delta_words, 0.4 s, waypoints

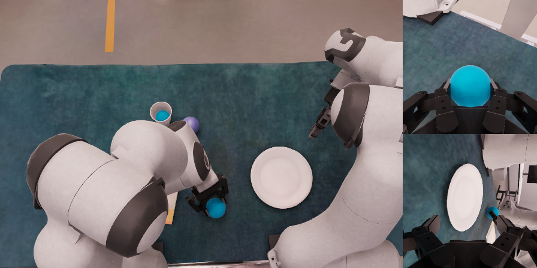R 349 1054 346, -51 50 -70, -30 -86 -41, 85. L 41 1117 128, 35 77 -54, -84 0 -55, 50. Camera 1151, 0 95 31, 100 0 0

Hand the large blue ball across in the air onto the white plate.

R right 0 tipaway 0 close 1 L up 54 tipaway 0 close 40
